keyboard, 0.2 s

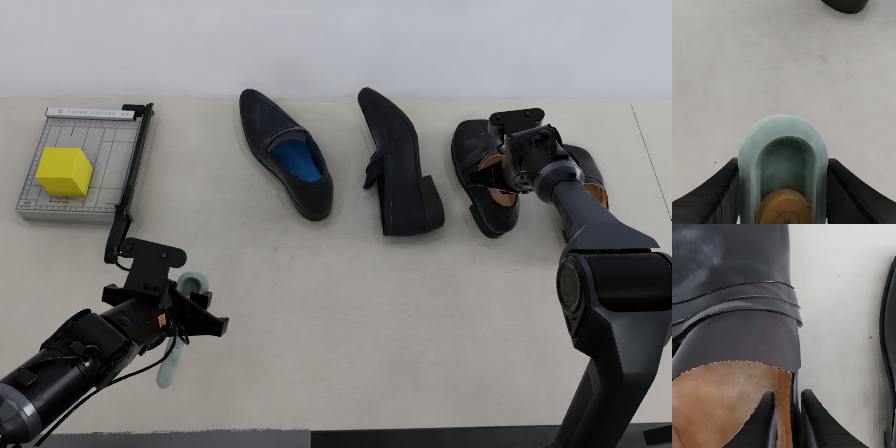R 335 771 498, 18 91 37, 98 -20 2, 13. L -179 714 262, 19 81 56, 96 -3 -29, 42. Camera 859, 3 88 47, 100 -4 0

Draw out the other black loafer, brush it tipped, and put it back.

R> r2 s1 x13 L> x42
